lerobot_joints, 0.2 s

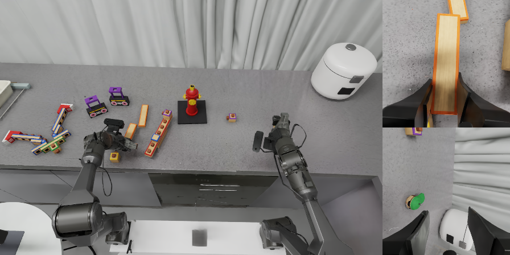R joints 9 55 -50 -29 29 -61, 321 -289 200, 89 -9 -45, 45 4 89, 50. L joints 8 73 -51 -15 45 27, 308 298 55, 49 -9 -87, -19 -98 -1, 31. Camera -145 11 870, 55 1 -83, 3 -100 0
{"right_j1.pos": 9.3, "right_j2.pos": 55.0, "right_j3.pos": -49.7, "right_j4.pos": -28.7, "right_j5.pos": 29.1, "right_j6.pos": -61.3, "right_grip.pos": 50, "left_j1.pos": 8.0, "left_j2.pos": 72.5, "left_j3.pos": -50.8, "left_j4.pos": -15.2, "left_j5.pos": 44.5, "left_j6.pos": 27.4, "left_grip.pos": 31}

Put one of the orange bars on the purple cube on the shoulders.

{"right_j1.pos": 9.3, "right_j2.pos": 55.0, "right_j3.pos": -49.7, "right_j4.pos": -28.7, "right_j5.pos": 29.1, "right_j6.pos": -61.3, "right_grip.pos": 51, "left_j1.pos": 12.5, "left_j2.pos": 72.0, "left_j3.pos": -54.9, "left_j4.pos": -12.1, "left_j5.pos": 46.0, "left_j6.pos": 21.4, "left_grip.pos": 0}
